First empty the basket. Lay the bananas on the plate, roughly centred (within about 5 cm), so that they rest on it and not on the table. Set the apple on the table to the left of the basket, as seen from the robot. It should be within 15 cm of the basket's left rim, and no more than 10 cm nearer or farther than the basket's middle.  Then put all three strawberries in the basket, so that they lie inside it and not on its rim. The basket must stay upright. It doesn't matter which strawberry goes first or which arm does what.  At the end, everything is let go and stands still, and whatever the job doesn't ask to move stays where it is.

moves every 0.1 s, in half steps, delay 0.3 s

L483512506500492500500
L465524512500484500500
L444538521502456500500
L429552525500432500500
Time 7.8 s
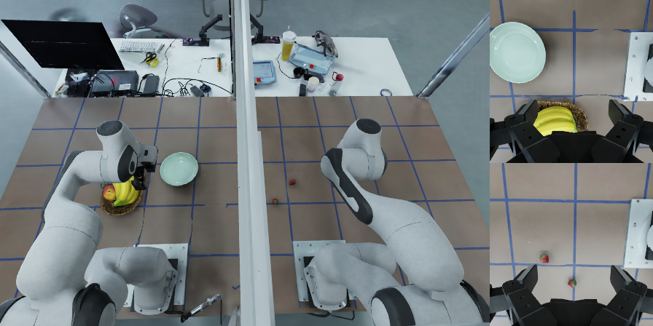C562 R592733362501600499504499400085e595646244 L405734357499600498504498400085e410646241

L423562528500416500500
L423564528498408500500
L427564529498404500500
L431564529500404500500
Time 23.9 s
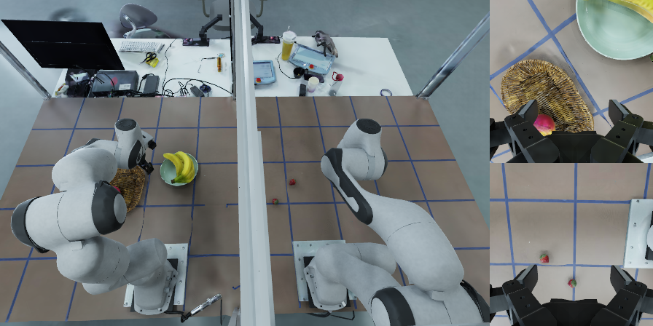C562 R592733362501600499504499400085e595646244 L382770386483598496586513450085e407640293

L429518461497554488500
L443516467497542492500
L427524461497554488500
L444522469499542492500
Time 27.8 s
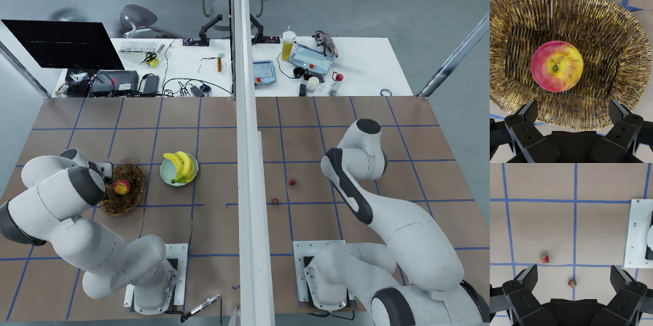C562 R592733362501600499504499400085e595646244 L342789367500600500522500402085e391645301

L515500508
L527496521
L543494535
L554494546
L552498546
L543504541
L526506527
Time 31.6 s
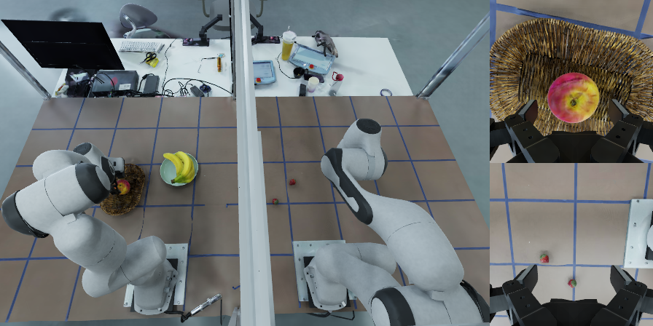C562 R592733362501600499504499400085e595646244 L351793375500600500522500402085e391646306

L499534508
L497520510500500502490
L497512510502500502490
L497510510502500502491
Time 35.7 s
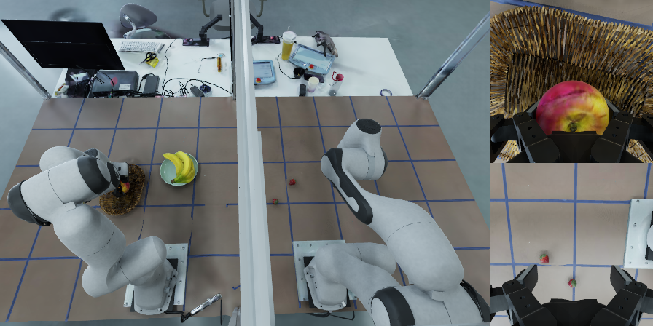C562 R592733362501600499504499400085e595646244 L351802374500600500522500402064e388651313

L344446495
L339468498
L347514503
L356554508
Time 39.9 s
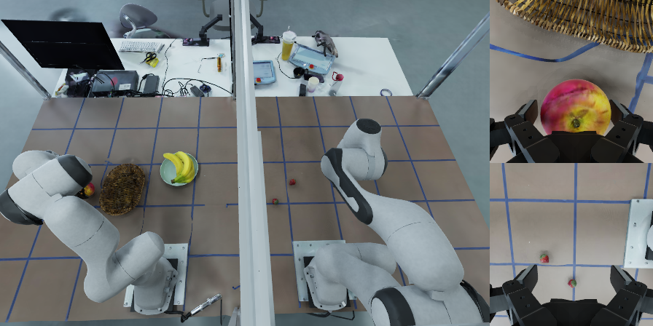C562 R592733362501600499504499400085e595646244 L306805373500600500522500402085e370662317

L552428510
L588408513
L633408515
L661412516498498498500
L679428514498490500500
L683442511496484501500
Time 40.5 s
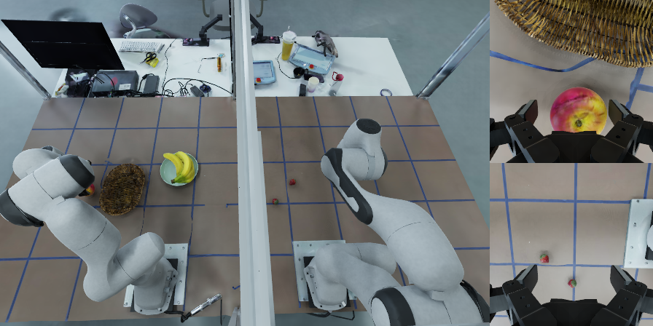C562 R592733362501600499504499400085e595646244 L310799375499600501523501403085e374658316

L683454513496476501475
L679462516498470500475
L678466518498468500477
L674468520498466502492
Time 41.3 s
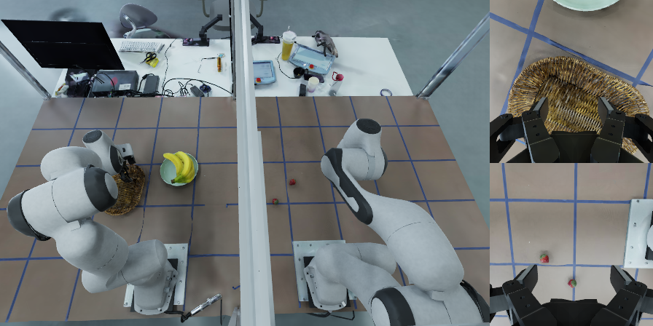C562 R592733362501600499504499400085e595646244 L367782384501600500546500411060e399643302

L671476527498464502500
L669478527498466502500
L669482531498466502500
L670482535498464502500
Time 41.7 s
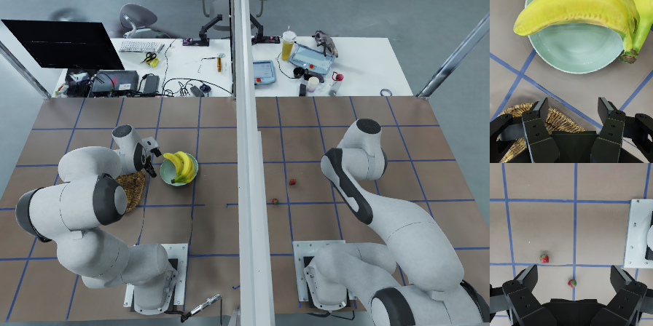C562 R592733362501600499504499400085e595646244 L395778388501600500563500422060e406641298

L670486541499464504500
L671494547498464502500
L674508551496464502500
L676522554496464501500
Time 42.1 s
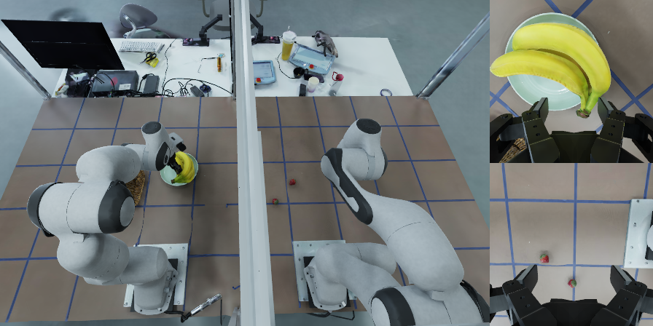C562 R592733362501600499504499400085e595646244 L422775390501600501577500436060e411641298

L679538558494464501500
L681550560494464501500
L681562560494470501500
L681572560496474501500
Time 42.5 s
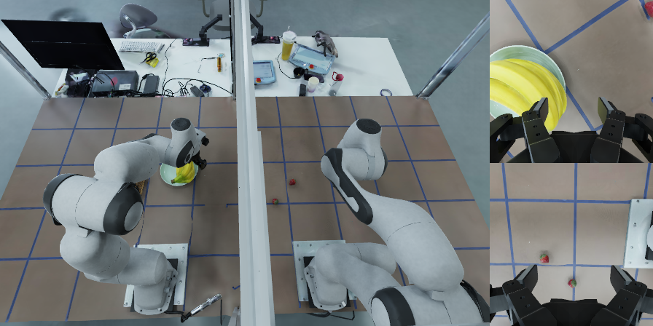C562 R592733362501600499504499400085e595646244 L448773394500600502588501452060e416643302

L673582559496482501500
L667590558496488501500
L640592557496494502500
L620592555
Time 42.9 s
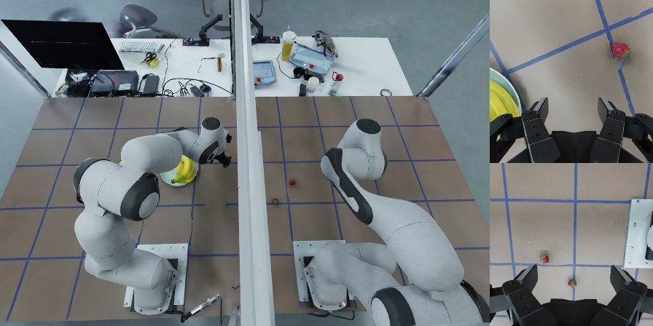C562 R592733362501600499504499400085e595646244 L475779398500600501594500467060e424650314

L583584550
L554576544
L527552537
L510532533
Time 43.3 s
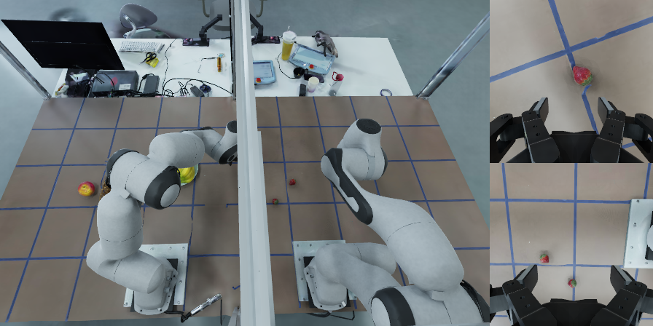C562 R592733362501600499504499400085e595646244 L495788401501600500595499470060e433659325

L504516530
L501510526
L503508522
L502510518
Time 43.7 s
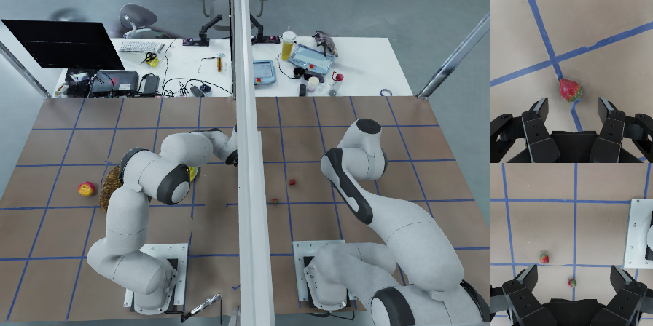C562 R592733362501600499504499400085e595646244 L501797403501600499595499470060e438667330

L502512516
L503512512
L503510508
L501506504
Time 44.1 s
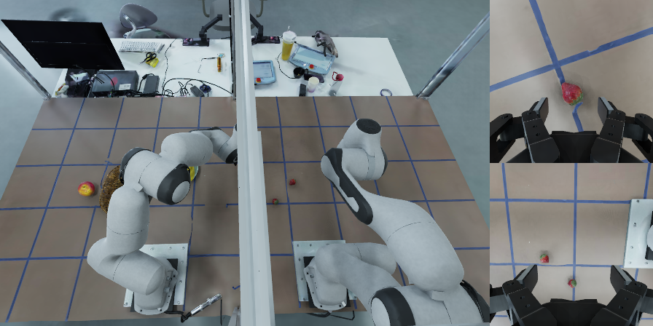C562 R592733362501600499504499400085e595646244 L501796405500600500595500470060e438667330

hold
L498496498
L498494498
L498494496
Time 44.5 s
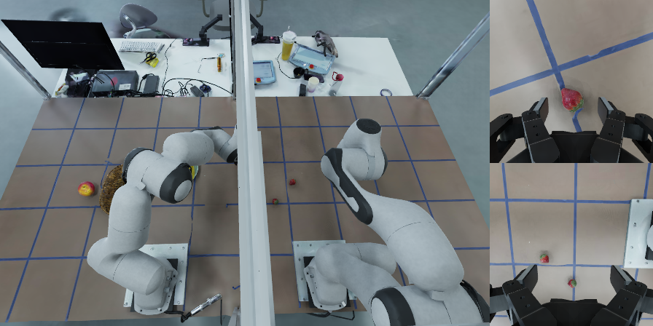C562 R592733362501600499504499400085e595646244 L502798406499600500595501470060e439669332

L498494496
L498494496
L499494496
L499494496
L499494494
L499496494
L499496496
L498496496
L498498496
L498500496
L498502496
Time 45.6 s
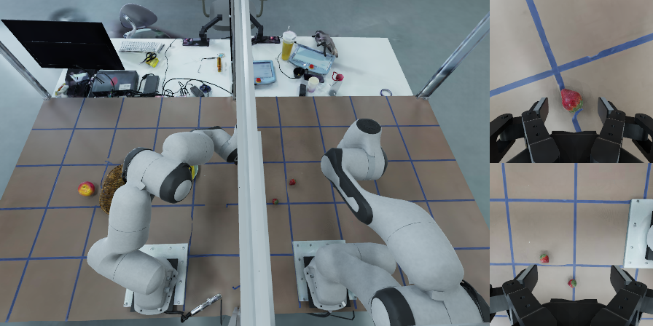C562 R592733362501600499504499400085e595646244 L502798407499600500595500470060e438669332

L498502496
hold
hold
hold
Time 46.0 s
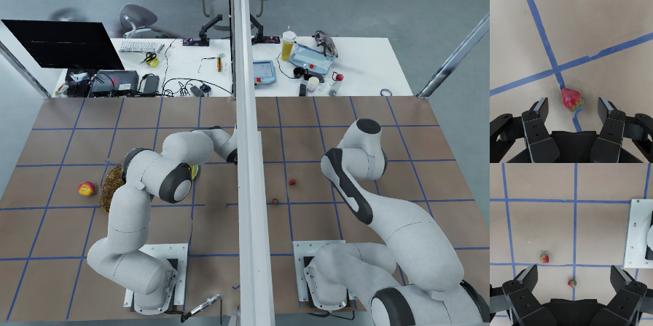C562 R592733362501600499504499400085e595646244 L502798406499600499595500470060e438669332

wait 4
L500518498
L499534496
L498546496
L498552498
L501552504
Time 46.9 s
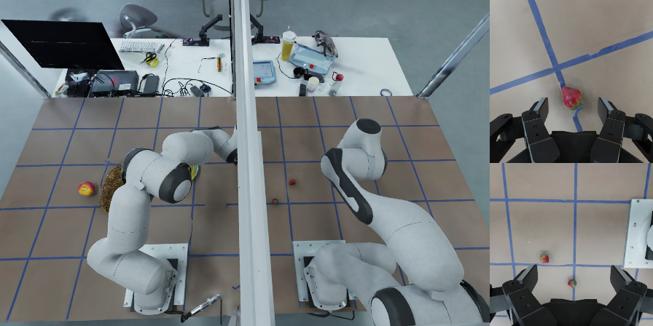C562 R592733362501600499504499400085e595646244 L501798406499600499595501470060e438669332

L501548508
L502540512
L502534512
L502526514502498500476
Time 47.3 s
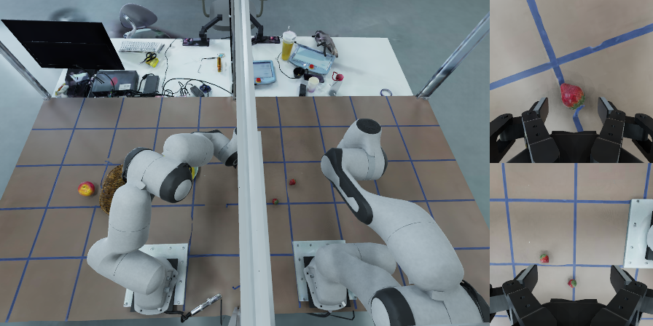C562 R592733362501600499504499400085e595646244 L501802404500600499595500470060e438670333

L504522514502498500476
L504518514502498500477
L502518514502498500493
L502518514
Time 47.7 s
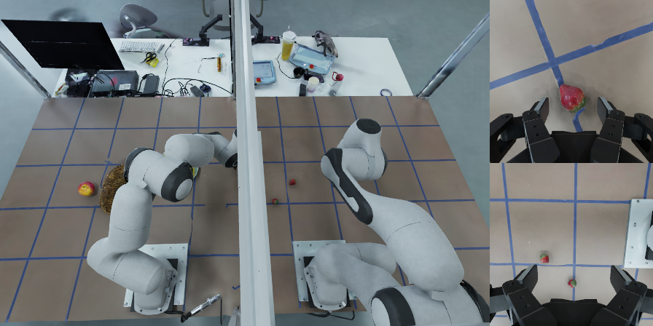C562 R592733362501600499504499400085e595646244 L501805403500600499595500470059e439671334

L503518512
L505514509
L507508509
L507502507
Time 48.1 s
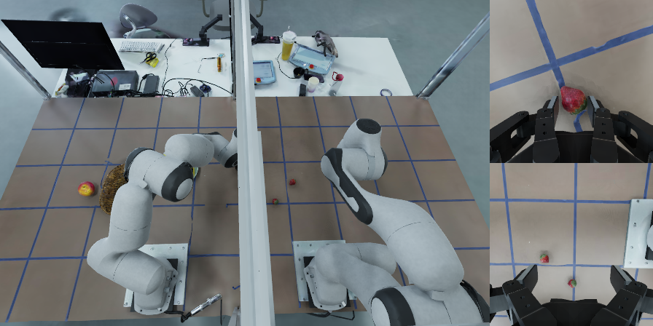C562 R592733362501600499504499400085e595646244 L500806404500600499595499470036e439672334

L507498505
L504496501
L500496498500500502464
L498498496498500502464
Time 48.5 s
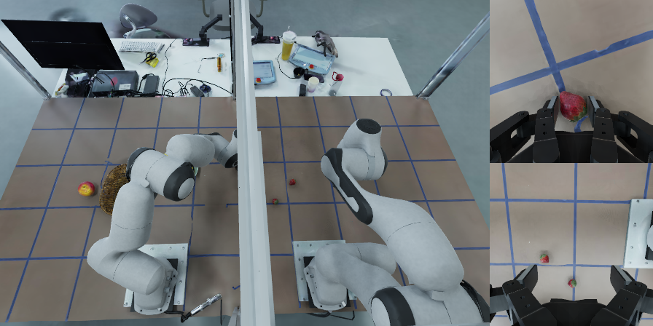C562 R592733362501600499504499400085e595646244 L500808405501600499596499471036e439673335

L496498497498500502465
L494500497498500502472
L494500497498500502473
L496500497498500500473
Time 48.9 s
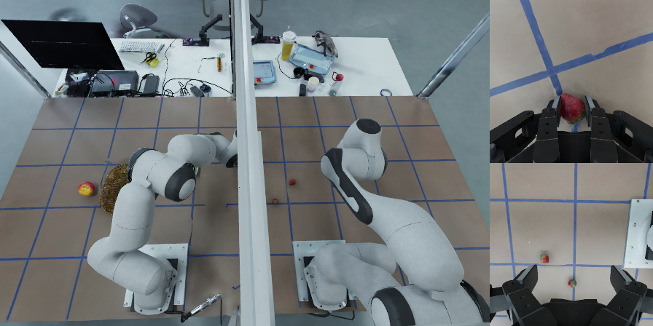C562 R592733362501600499504499400085e595646244 L502807406501600500596500470028e440673335

L496500497
L498500496
hold
hold
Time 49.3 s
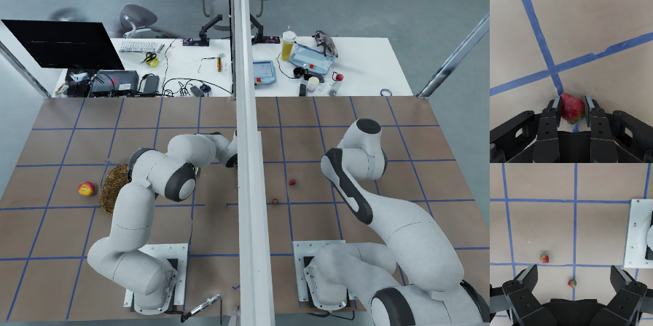C562 R592733362501600499504499400085e595646244 L501807405500600500596500471027e440673335

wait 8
L487478496
L475458495
L442430491
L414402487
L383384481
L362374473
L349376467
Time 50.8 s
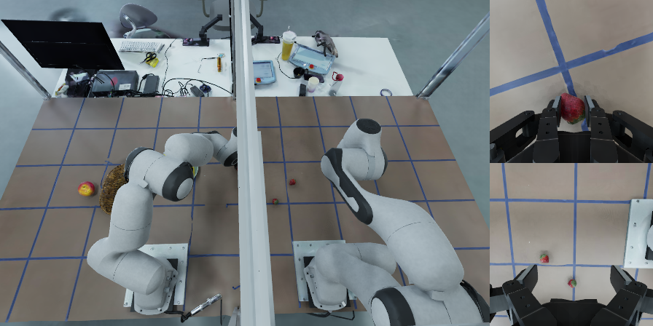C562 R592733362501600499504499400085e595646244 L498806406499600499596501471027e439672334

L344380461
L344390459
L346396461
L344410463
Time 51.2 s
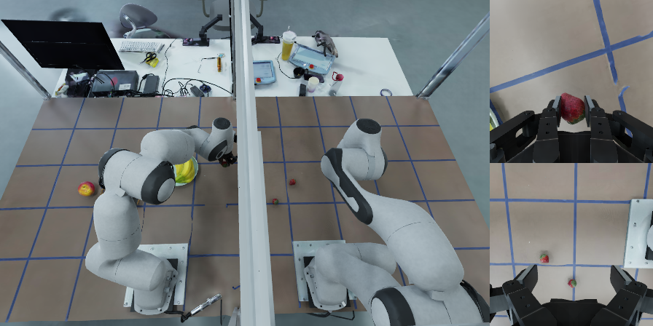C562 R592733362501600499504499400085e595646244 L476789405499600498596501471027e427658325

L342420465
L337438468
L333450471
L331470471
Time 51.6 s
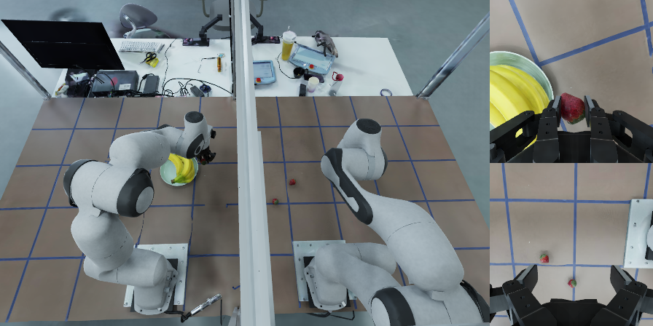C562 R592733362501600499504499400085e595646244 L451776401499600498596500471027e417647311

L331484473
L336504476
L338520480506500497490
L345538487508500497490
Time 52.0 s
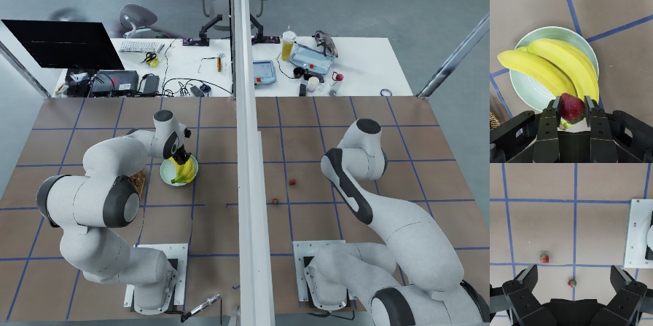C562 R592733362501600499504499400085e595646244 L423771397499600497596501471027e411643302

L347552489508500497490
L350566495508502497490
L351580501506502497490
L354590506
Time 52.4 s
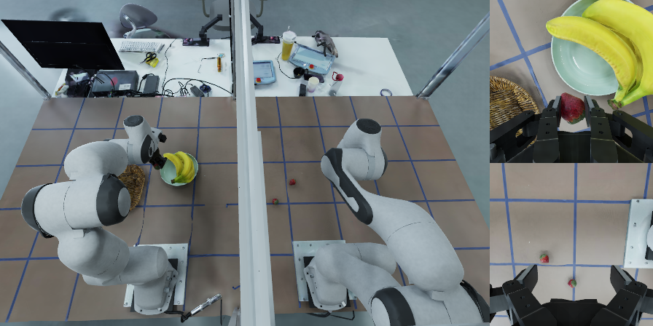C562 R592733362501600499504499400085e595646244 L397775392499600497596500471027e406642300

L354596508
L371592516
L384588523
L411574529
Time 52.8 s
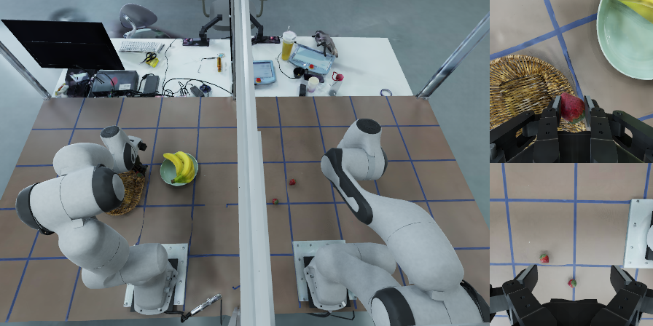C562 R592733362501600499504499400085e595646244 L374785387500600497595499470027e400645306

L432564533506500501490
L454548534506500501490
L468536534506500501490
L480526533506500501490
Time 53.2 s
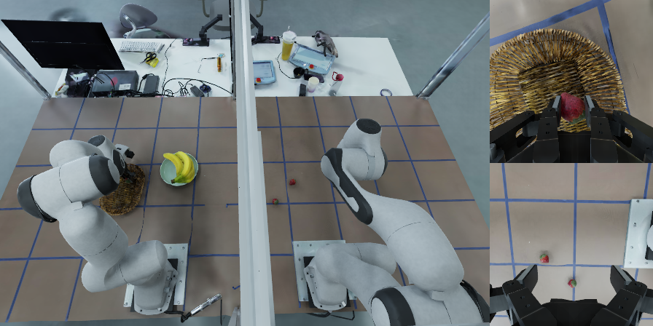C562 R592733362501600499504499400085e595646244 L359796384501600497596498470027e393650315

L486518532506502501490
L488510532506502501490
L490506532506500501490
L490504532506500501490
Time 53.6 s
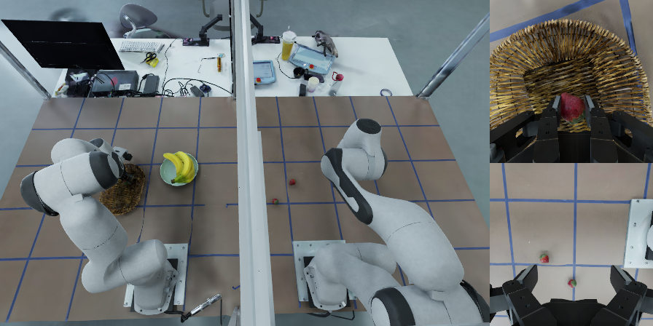C562 R592733362501600499504499400085e595646244 L354803385501600497596498471027e390654320

L490502530506500501490
L490504530506500501530
L491504525506500501530
L496506519504500501530
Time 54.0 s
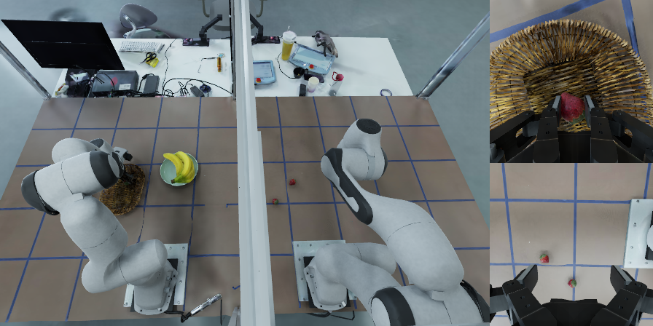C562 R592733362501600499504499400085e595646244 L353804385501600497596498471027e390655321

L499504510502500500522
L502502504500500500510
hold
L502496498
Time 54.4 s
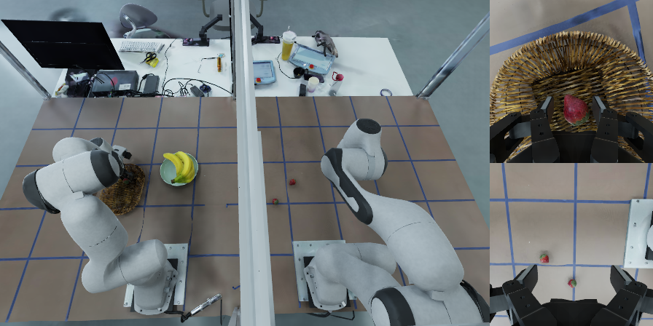C562 R592733362501600499504499400085e595646244 L352804388500600499596500471052e389656322

L502496498
L502496498
L502496498
L502496498
L502496498
L502496498
L502496498
L502496498
L502496498
L502496498
L502496498
L501496496
L501496496
L499496496
L499496496
L501498496
L501498494
L501500494
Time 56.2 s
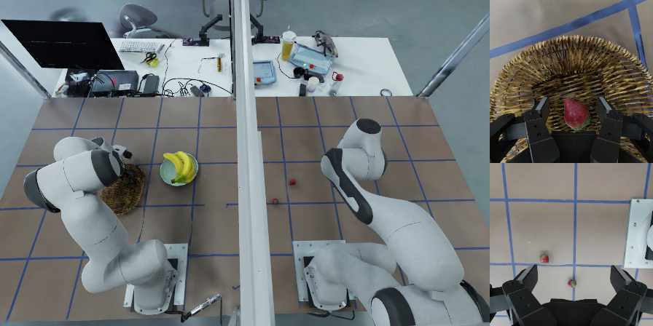C562 R592733362501600499504499400085e595646244 L352805389500600500596500470057e389656323

L501500496
hold
hold
hold
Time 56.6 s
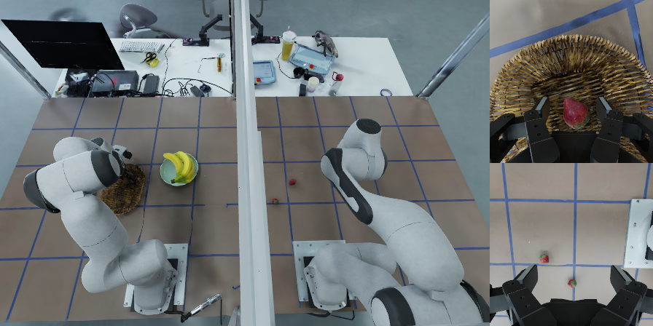C562 R592733362501600499504499400085e595646244 L352804389500600500596500470057e389656322

hold
L502476500
L506454499
L534418496
L559390491
L604388481
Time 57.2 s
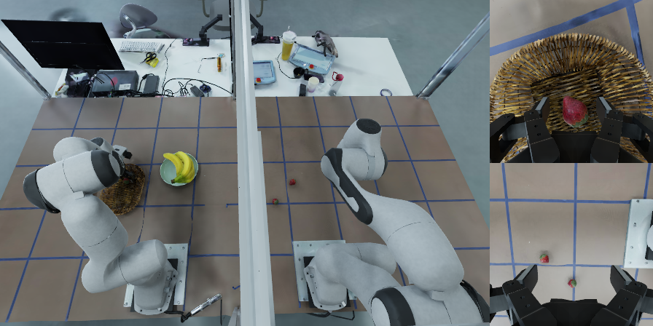C562 R592733362501600499504499400085e595646244 L353804388500600499596499471057e390655321

L638396473
L663422465502498502500
L675444462502494502500
L679462461500490502500
